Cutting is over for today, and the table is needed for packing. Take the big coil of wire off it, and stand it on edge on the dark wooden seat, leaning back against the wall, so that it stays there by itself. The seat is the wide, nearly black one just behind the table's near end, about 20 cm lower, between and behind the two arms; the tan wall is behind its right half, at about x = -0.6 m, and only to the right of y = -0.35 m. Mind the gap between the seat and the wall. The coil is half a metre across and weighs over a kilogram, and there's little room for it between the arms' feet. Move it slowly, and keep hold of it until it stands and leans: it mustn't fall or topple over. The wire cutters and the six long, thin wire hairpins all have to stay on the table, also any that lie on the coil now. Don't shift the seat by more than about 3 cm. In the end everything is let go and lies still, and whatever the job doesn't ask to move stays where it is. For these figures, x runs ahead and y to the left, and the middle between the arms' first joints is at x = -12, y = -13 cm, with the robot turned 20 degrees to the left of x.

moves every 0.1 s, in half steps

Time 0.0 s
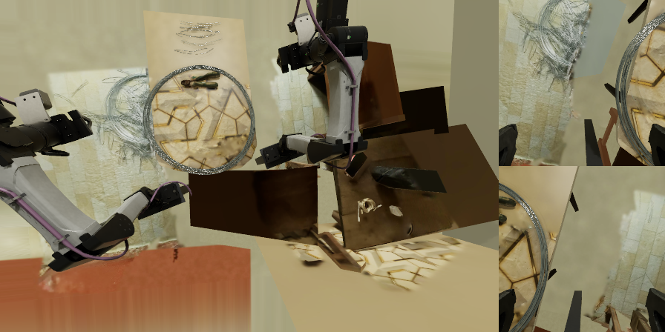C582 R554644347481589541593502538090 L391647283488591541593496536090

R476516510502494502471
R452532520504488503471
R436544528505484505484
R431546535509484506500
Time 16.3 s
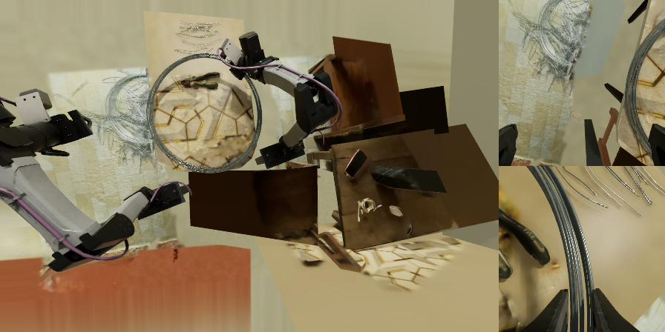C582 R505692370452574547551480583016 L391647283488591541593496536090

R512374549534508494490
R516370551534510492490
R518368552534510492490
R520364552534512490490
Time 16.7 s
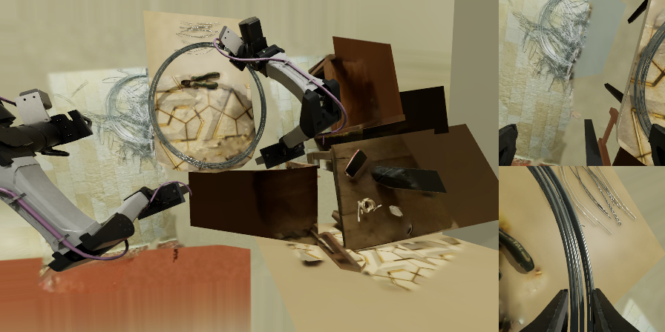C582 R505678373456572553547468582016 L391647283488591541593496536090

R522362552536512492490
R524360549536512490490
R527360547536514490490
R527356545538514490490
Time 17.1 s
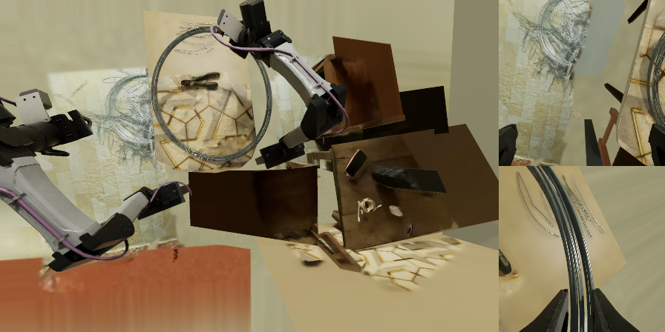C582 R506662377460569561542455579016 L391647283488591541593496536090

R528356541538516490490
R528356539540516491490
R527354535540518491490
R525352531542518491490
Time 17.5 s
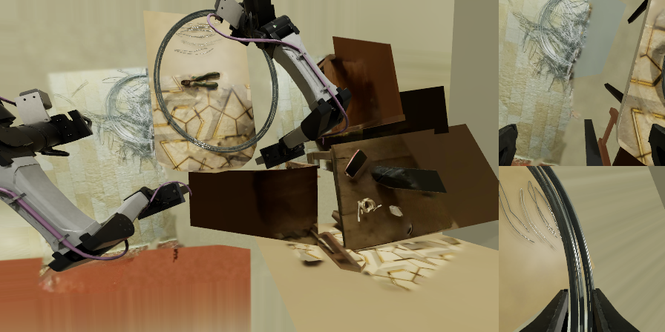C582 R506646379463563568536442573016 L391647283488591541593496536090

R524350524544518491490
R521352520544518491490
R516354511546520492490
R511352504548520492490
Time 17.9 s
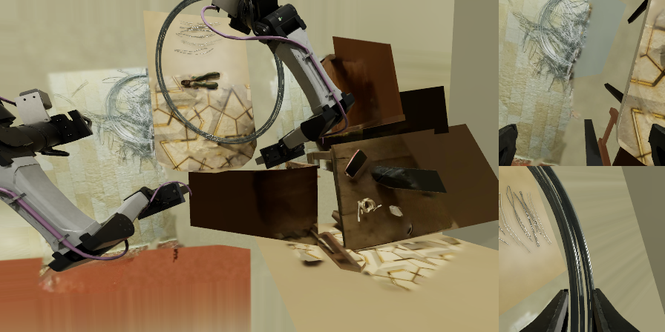C582 R505630378467556576530430565016 L391647283488591541593496536090

R500358498548518494490
R495358493549516496490
R484364487549514496490
R479372482547512498490
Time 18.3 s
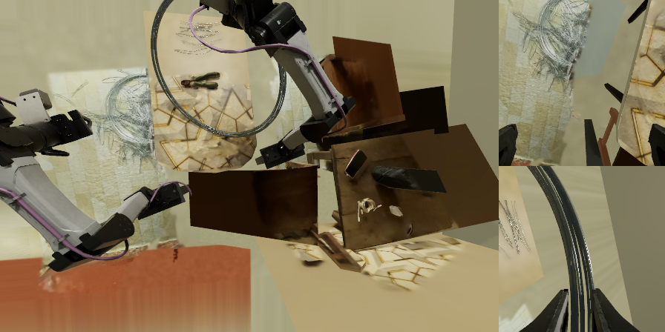C582 R498616371466546582520418554016 L391647283488591541593496536090

R475382478544512501490
R476394476542512503490
R488414490534516506490
R488418488533516508490
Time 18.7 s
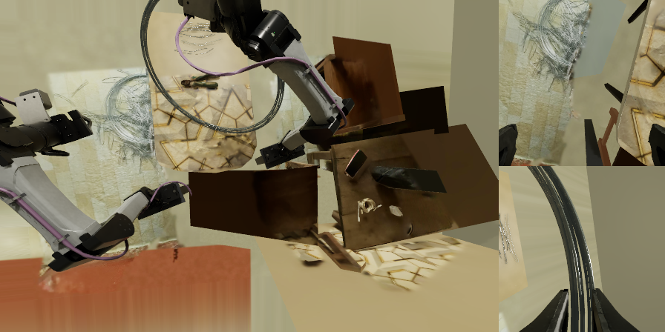C582 R490608362462538584512412546016 L391647283488591541593496536090

R483418481533514508490
R490424488531514509490
R485424481533512510490
R480428474533510510490
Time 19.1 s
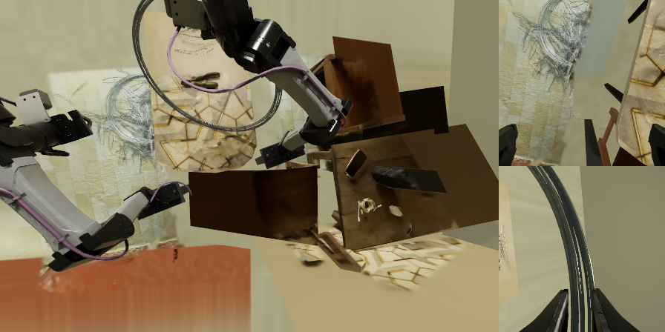C582 R483604355458533585507408539016 L391647283488591541593496536090

R489434482531514511490
R488436476531512509490
R485440469531510509490
R493446481526512513490
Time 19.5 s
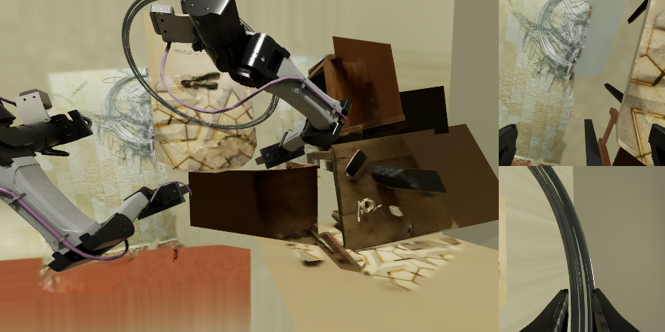C582 R477600346452527584501405531016 L391647283488591541593496536090

R492450474529510511490
R488456465529506511490
R492460476524508512490
R489464472525504510490
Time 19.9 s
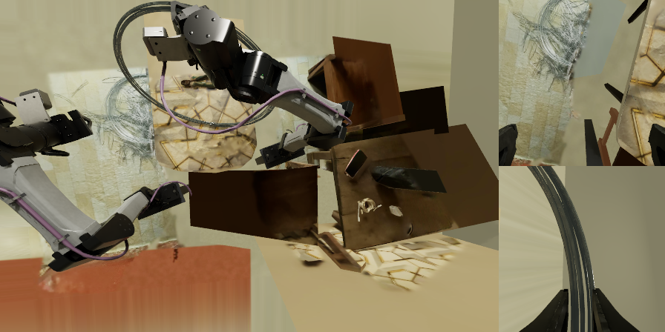C582 R472597336446520581498403522016 L391647283488591541593496536090

R482468462525498508490
R488472474521502510490
R489468472521498508490
R488466463521490508490
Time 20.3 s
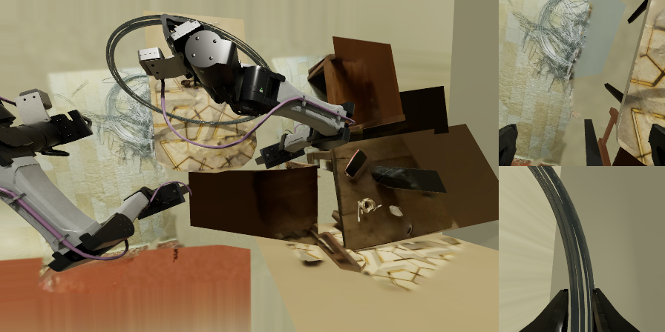C582 R469596328439515578495401515016 L391647283488591541593496536090

R495458459519482507490
R500448453519476507490
R509436457519472509490
R523422459516468513490
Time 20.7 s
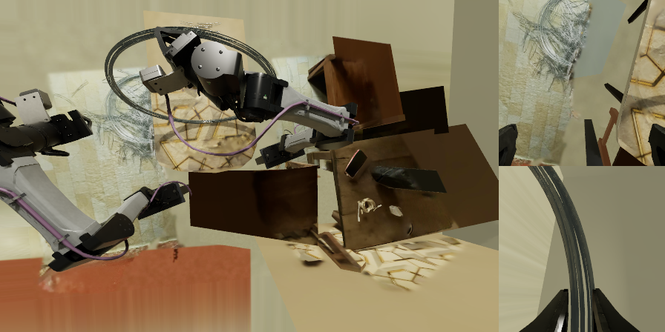C582 R466595320428514568488401507016 L391647283488591541593496536090

R536410470513470518490
R541400474510470524490
R540386482507476532490
R540374489506480537490
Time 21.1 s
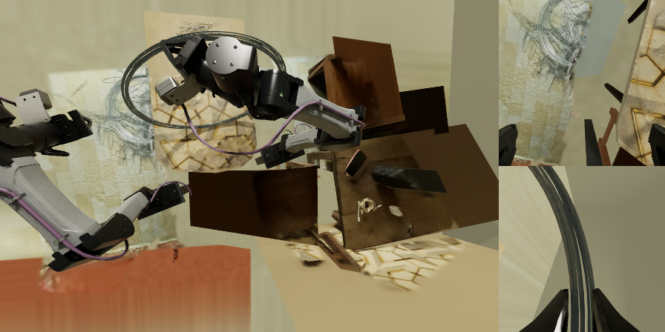C582 R469597315419522554477403504016 L391647283488591541593496536090

R536370494505488541490
R531372495506494546490
R529372499508500548490
R528370505508504550490
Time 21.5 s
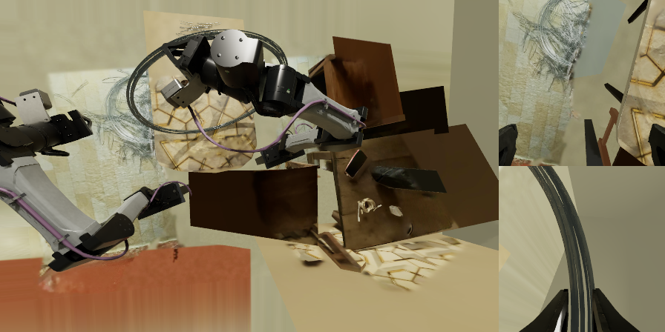C582 R470597313416525548474403504016 L391647283488591541593496536090

R527370507508506550490
R527370509508508550490
R529370511508508550490
R529370511508508550490
R529370511508508550490
R529368511508508550490
R529368511508508550490
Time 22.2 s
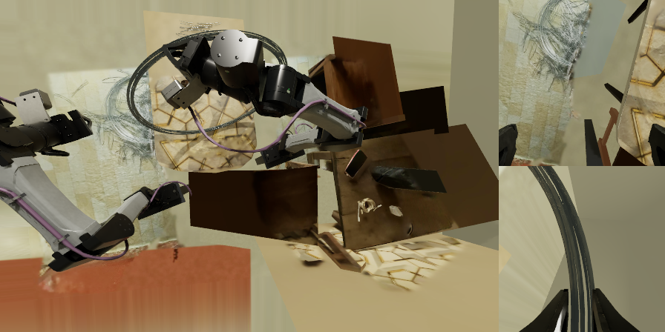C582 R470597313416525547474404505016 L391647283488591541593496536090

R529368511510508550490
R529368511510508550490
R527370511510510550490
R527370511510510550490
R528370513510510550490
R528370513510510550490
R528370513510510550490
R528370513510510550490
R528370513510510550490
R527372511508508550490
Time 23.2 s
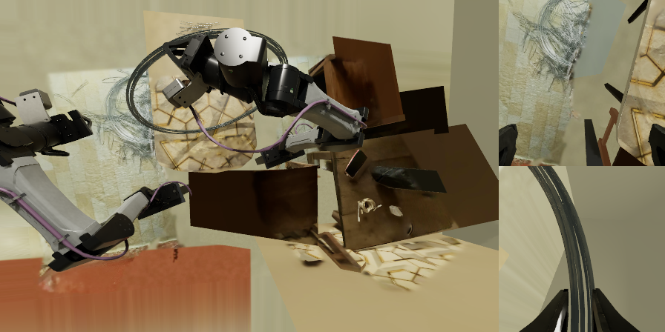C582 R471595313415523548476403504016 L391647283488591541593496536090

R520382512508508548490
R511400508507506542490
R497422506506504536490
R491428492503496531490
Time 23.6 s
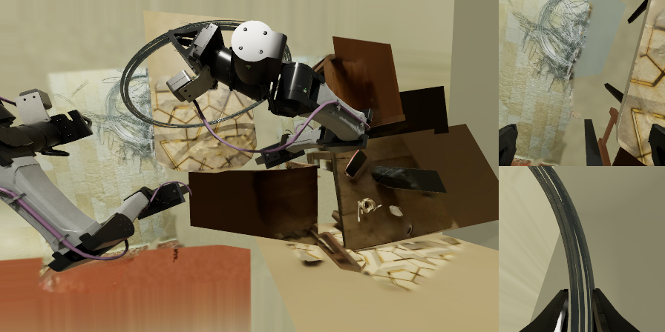C582 R475588314415517551482402503016 L391647283488591541593496536090

R491422480503488531490
R495410461503478531490
R494402442501468531490
R495398420499458528490
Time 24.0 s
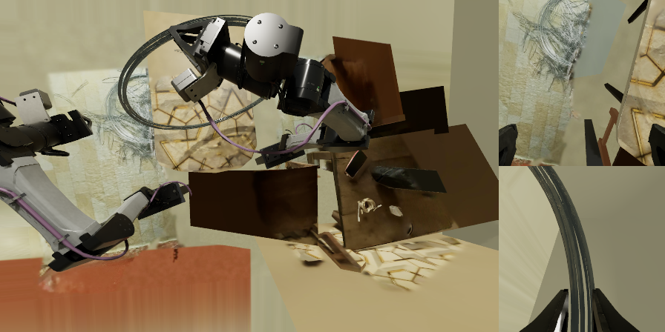C582 R477583311413514547485401502016 L391647283488591541593496536090

R496400404498450524490
R489414395498444522490
R482432393497442518490
R465458419498454514490
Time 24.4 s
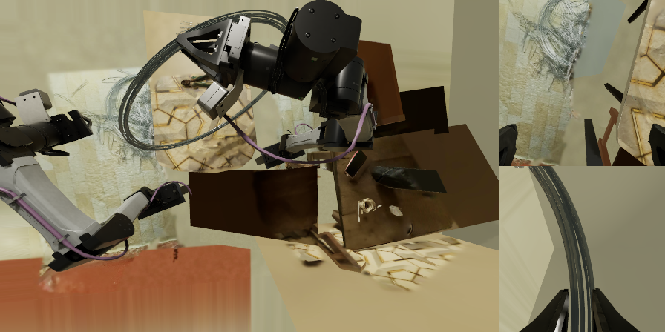C582 R484570296404509525491400500016 L391647283488591541593496536090

R465466419496454511490
R466464415496450511490
R467462432498460514490
R473454420497456518490
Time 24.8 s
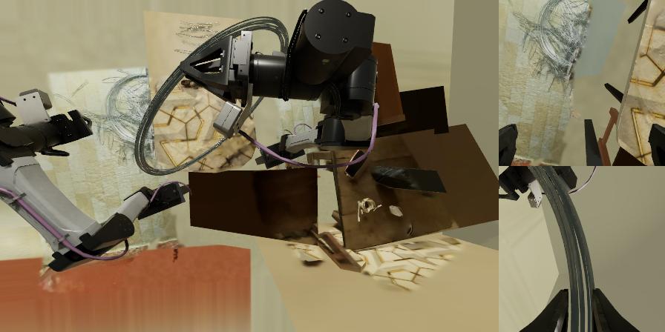C582 R485570287401514507486401500016 L391647283488591541593496536090

R479450411496452522490
R474452427496460522490
R475456419494456521490
R481456410495452519490
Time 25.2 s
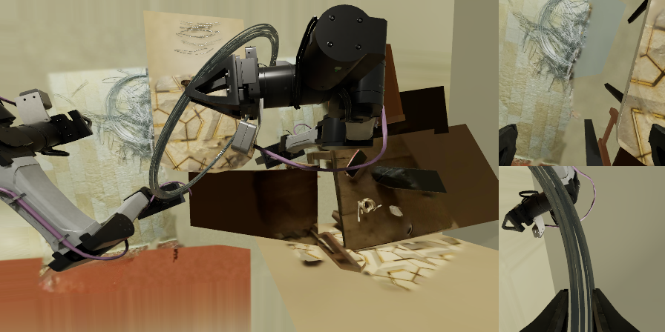C582 R487569277401514490486401499016 L391647283488591541593496536090

R478458427495460519490
R486460416492456521490
R487464409492452521490
R482466424493460519490
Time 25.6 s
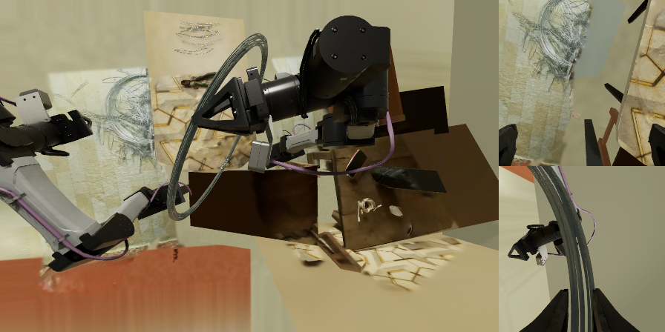C582 R490569266405515473486401497016 L391647283488591541593496536090

R492466415490456521490
R499468411490452521490
R495468422490460521490
R500468415490456523490
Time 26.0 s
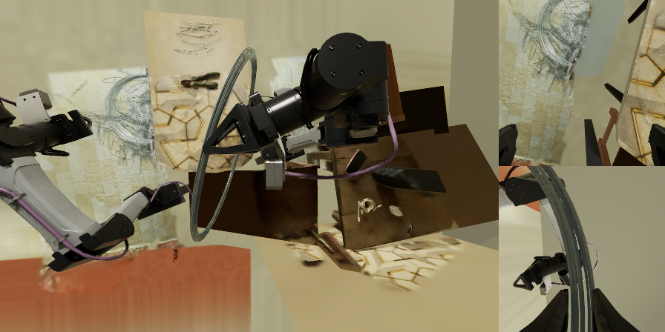C582 R494571256411516457485401496016 L391647283488591541593496536090

R501470409488454522490
R495470420488460522490
R502472415486456522490
R507474412486454522490
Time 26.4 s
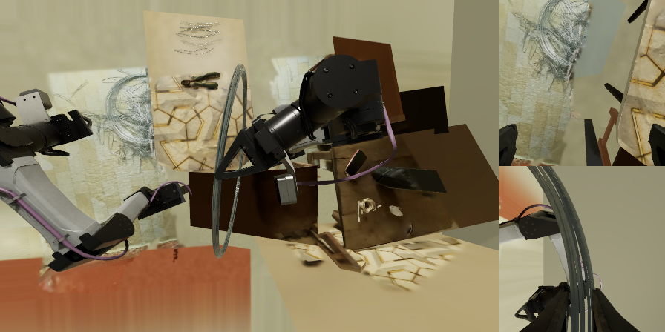C582 R498574246420516442485401494016 L391647283488591541593496536090

R505470420486458524490
R514472415484456522490
R519476412484454522490
R516476418484458522490
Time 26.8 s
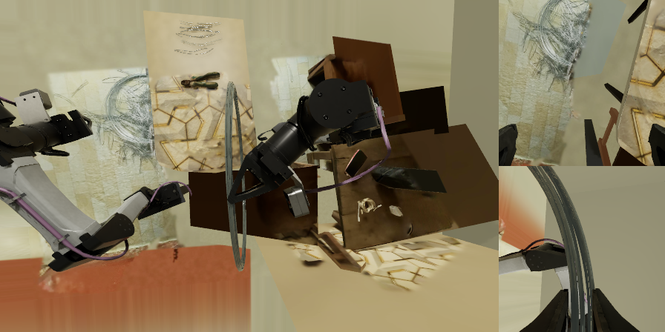C582 R504577236431515429486401493016 L391647283488591541593496536090

R523482415484456520490
R527484413483456519490
R526484419483458519490
R532486418483456517490
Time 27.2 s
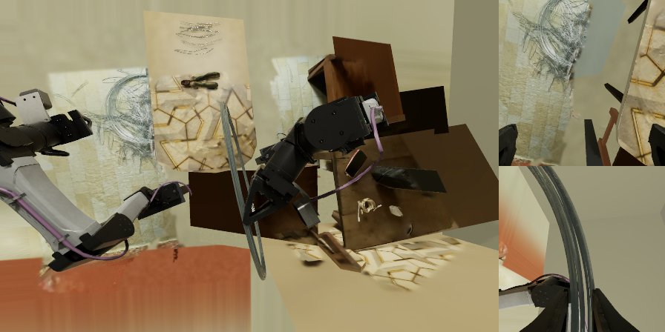C582 R511582226445515418487401491016 L391647283488591541593496536090

R536488419481456517490
R536488421481458517490
R542490420479456517490
R546492419479456515490
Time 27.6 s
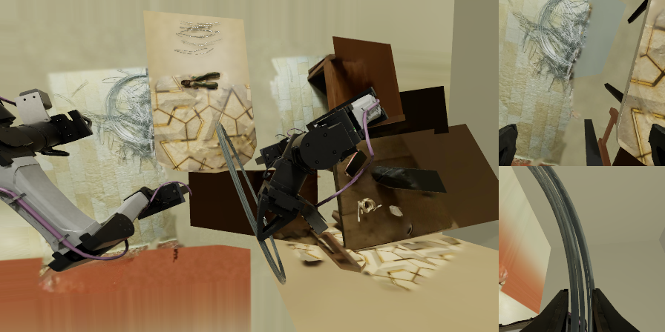C582 R518588217460514410489401489016 L391647283488591541593496536090

R548492423479458515490
R552492424480458513490
R555494426478458512490
R553494428478458512490
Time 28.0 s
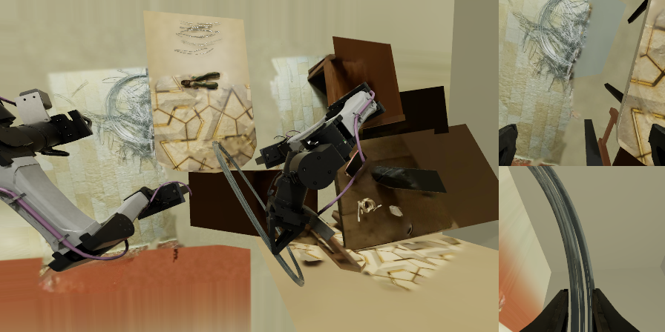C582 R527594208476514404490401488016 L391647283488591541593496536090

R556498430476458510490
R560498431476458510490
R562496433476460510490
R566494436476460510490
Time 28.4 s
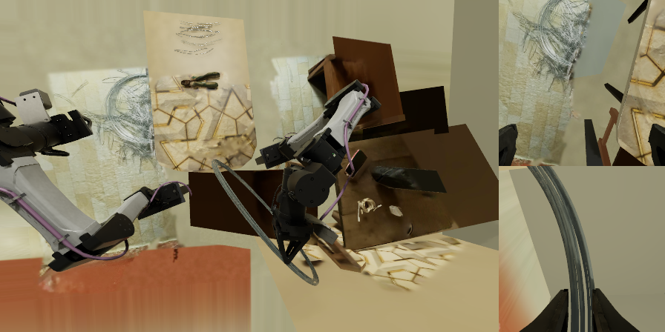C582 R535601200490514402492401486016 L391647283488591541593496536090

R570496437474458508490
R567496440474460508490
R569498441475460506490
R571500441475460504490
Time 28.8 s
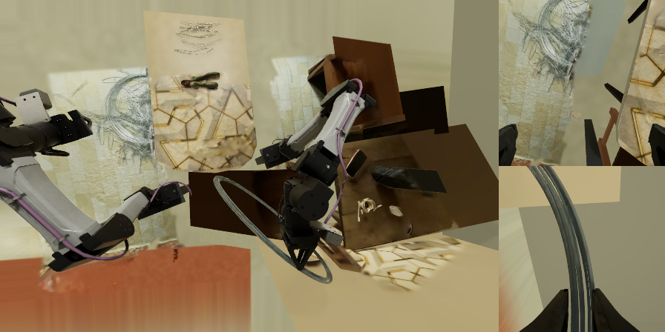C582 R546607193507513401495401486016 L391647283488591541593496536090

R569502443475462504490
R569506441475460502490
R569512439478460500490
R567512440478462500490
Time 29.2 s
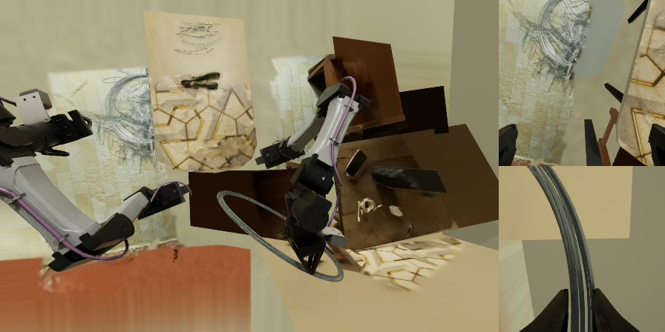C582 R556614186522512403497401487016 L391647283488591541593496536090

R572512443478462500490
R576512446476462500490
R575510450476462498490
R577512452476462498490
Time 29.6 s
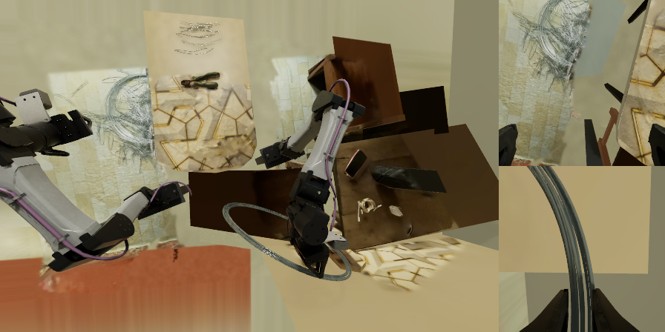C582 R566621179536512408498401486016 L391647283488591541593496536090

R579512455476462498490
R578512458476462496490
R580512461476462496490
R577510466476464496490
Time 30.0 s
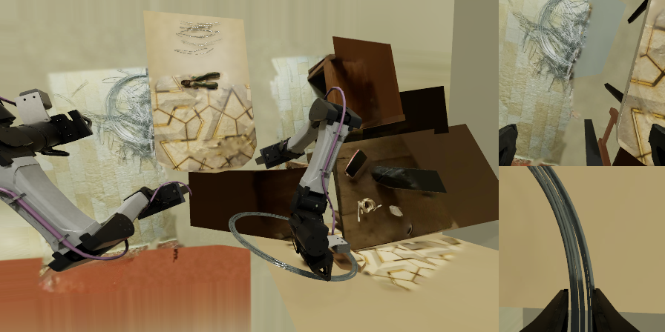C582 R576629173548512413500401486016 L391647283488591541593496536090

R572506472477466494490
R563500478479470494490
R554496483479472494490
R547492488479476494490
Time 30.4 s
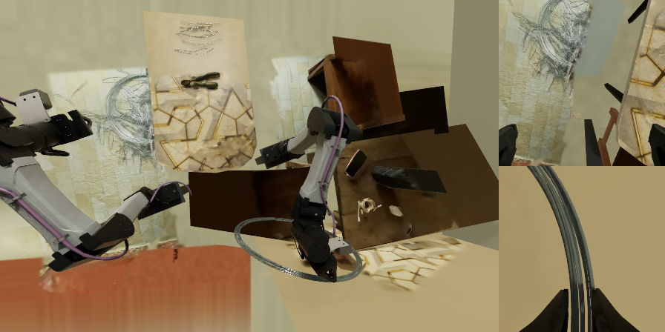C582 R583633169556511418501401487016 L391647283488591541593496536090

R542490491479478494490
R537488494481480493490
R537488496481480493490
R535490496483480493490
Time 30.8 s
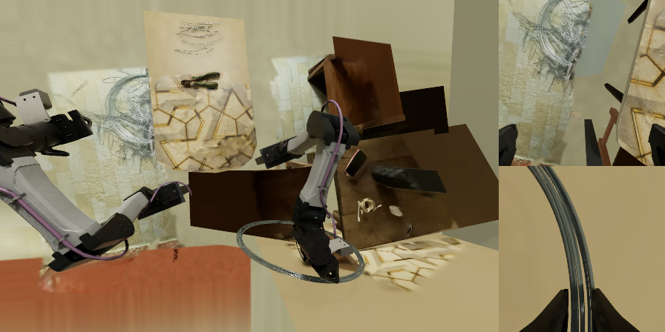C582 R586634167559510420501401489016 L391647283488591541593496536090

R535492496483482493490
R535494496485482493490
R533490499485482493490
R526486502485484493490
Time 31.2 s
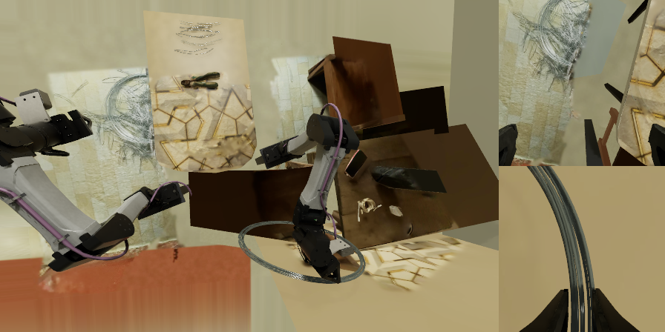C582 R588636166561510422502401489016 L391647283488591541593496536090

R522482504483486493490
R520480503483486493490
R520480503483486493490
R520480503483486493490
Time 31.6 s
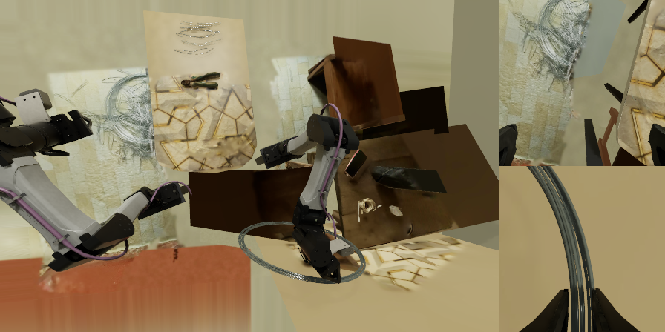C582 R589636166562509422502401489016 L391647283488591541593496536090

R520482503485486493490
R520482503485486493490
R520484503485486493490
R528496501485486493490
R535510500485486493490
R541522499485484493490
R543530497485484493490
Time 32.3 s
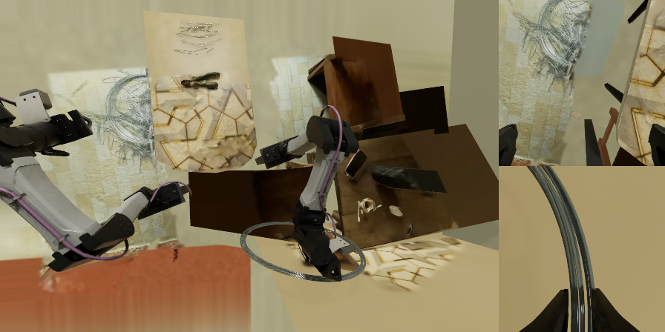C582 R592640166564509423502401489016 L391647283488591541593496536090

R541538497487486492490
R537540496487488494490
R529532495487490492490
R520524491489492492490
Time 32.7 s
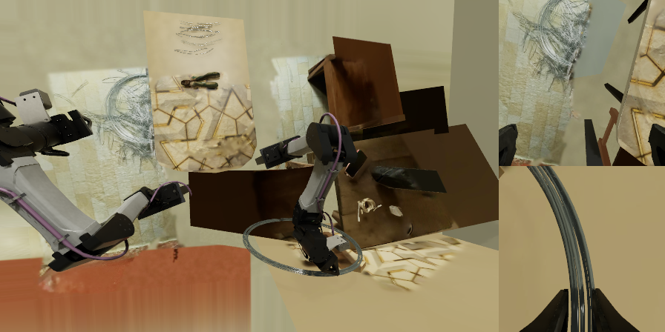C582 R595648165566510425502401488016 L391647283488591541593496536090

R513528482495492493490
R511542473503492492490
R511558461511492494490
R508572451517492493490
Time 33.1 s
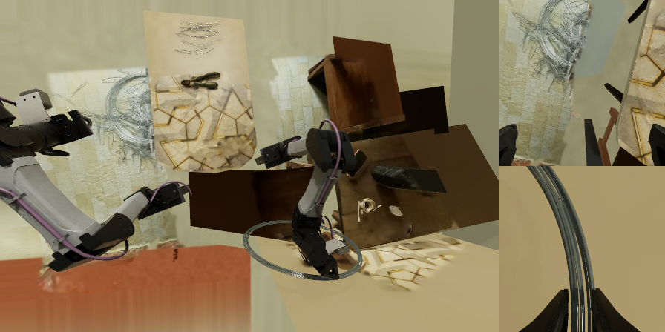C582 R595648162566509425502401489016 L391647283488591541593496536090

R507574444523492494490
R506574442527492494490
R506576440531492495490
R508578441533492495490
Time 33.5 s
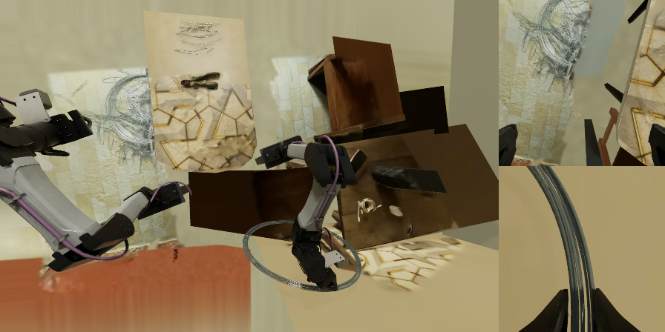C582 R594649152566513426501401484016 L391647283488591541593496536090

R508578442533490495490
R509580449533490495490
R510576467527490496490
R510574475527490496490
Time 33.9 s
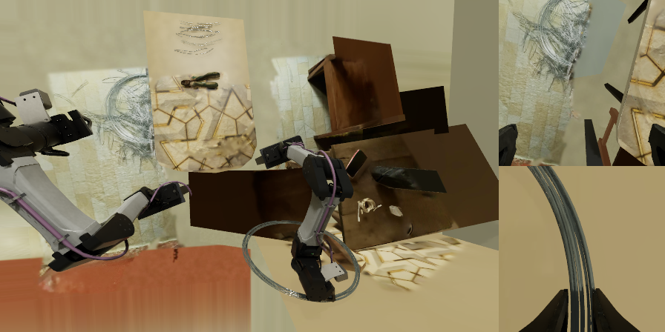C582 R594652142566519427501403475016 L391647283488591541593496536090

R510574479525490496490
R510574475525490496490
R511572486523492496490
R510570490521492495490
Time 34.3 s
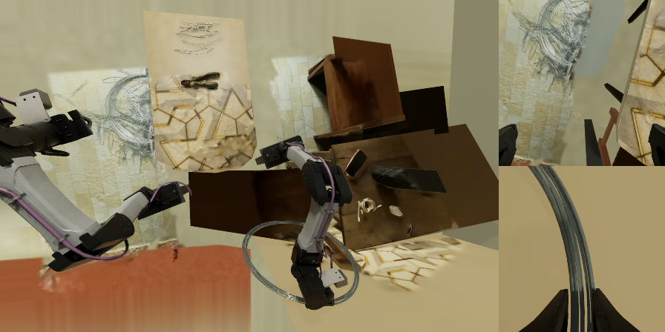C582 R594653138566523428502404471016 L391647283488591541593496536090

R510570490521492495490
R509570485521492495490
R509572485521492495490
R508570489521492495490
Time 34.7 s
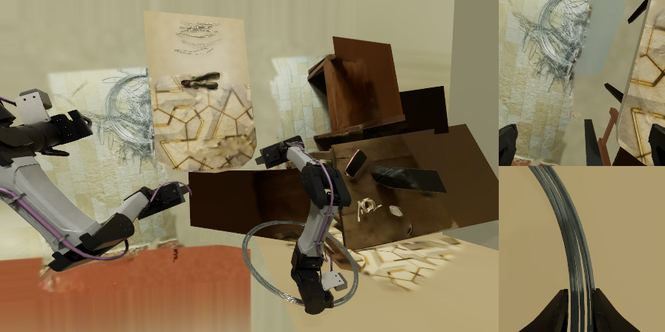C582 R593654135566525429502405468016 L391647283488591541593496536090

R510570490519492495490
R509568495519492495490
R510568500517492495490
R510566502517492495490
